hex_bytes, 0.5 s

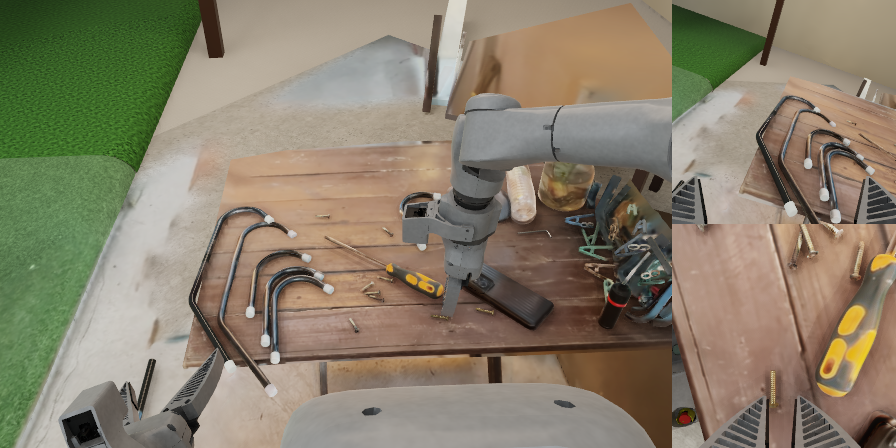R 175 737 633, -3 100 2, 23 -1 97, 19. L -232 621 421, -4 39 92, 94 -30 16, 119. Camera 769, -2 65 76, 100 3 0

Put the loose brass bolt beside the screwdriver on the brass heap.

85B7D38418197F97E9D7A800800800800800800024
